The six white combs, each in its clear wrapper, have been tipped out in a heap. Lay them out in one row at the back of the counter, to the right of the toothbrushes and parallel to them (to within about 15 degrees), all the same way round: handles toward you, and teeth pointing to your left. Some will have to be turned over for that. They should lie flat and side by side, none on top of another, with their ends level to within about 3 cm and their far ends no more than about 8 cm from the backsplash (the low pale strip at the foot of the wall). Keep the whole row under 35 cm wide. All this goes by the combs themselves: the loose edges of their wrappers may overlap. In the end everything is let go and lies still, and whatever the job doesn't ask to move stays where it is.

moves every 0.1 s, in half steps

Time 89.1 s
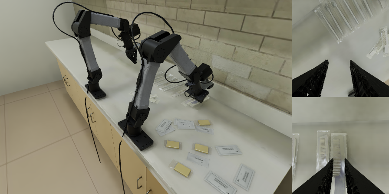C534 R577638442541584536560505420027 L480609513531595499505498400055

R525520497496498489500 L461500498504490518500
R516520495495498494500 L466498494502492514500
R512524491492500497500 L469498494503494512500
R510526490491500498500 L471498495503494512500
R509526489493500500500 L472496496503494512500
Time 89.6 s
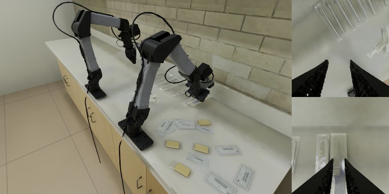C534 R579637443544582537561503421027 L479609514529596500506498400055

R507526490493500500500 L471496495501494511500
R507526490493500500500 L474496495501494511500
R507526490493500500500 L474498495501494511500
R507526490493500500500 L474498495501494511500
R507526490493500500500 L474498495501494511500
R505524491493500500500 L474498495501494511500
R503514492 L474498495501494511500
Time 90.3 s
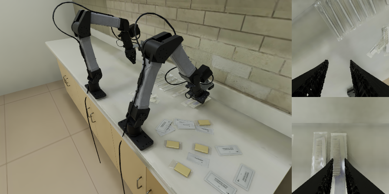C534 R579640442544583535561501421027 L478609514527596500508498400055

R502504497 L478496496503496510500
R506500499 L484494498504498505500
R504500498 L490494497
L494492498
L497492498
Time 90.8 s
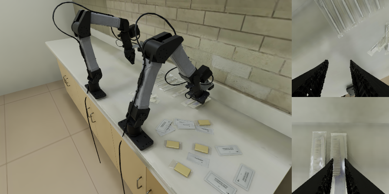C534 R579641442544583534561500421027 L476610513523597501509498400055

L496492499
L496492499
L497492498
L497492498
L497492498
L497492498
L497492498
L497492498
L497492498
L497494498
L497496498
L497496498
R502506501 L497496498
R503514502 L498496499
R502514501 L497496498
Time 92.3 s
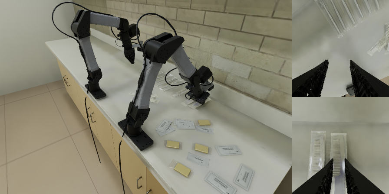C534 R580642442544583534561500421027 L476609513524597501509499400055

R500508500 L497498498
R498506499500500503516 L498498499
R496506499500500503516
R496506499500500503511
R494506498
